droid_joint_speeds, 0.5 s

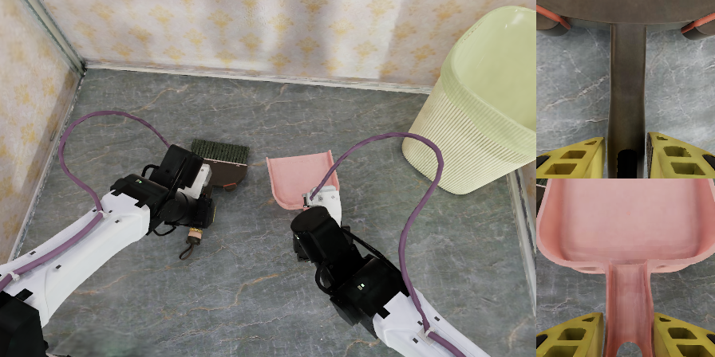R joints 43 90 58 -21 18 25, 327 -69 106, 61 16 -77, 22 -97 -3, 24. L joints -16 103 67 -39 3 -15, 346 167 34, 20 -14 -97, -7 -99 13, 23. Camera 142 -1 757, 39 4 -92, 9 -100 0

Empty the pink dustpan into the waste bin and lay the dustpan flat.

[0.02, 0.24, -0.26, 0.49, 0.01, 0.03, 1.00, 0.00, 0.00, -0.01, 0.01, -0.01, 0.00, 0.38]
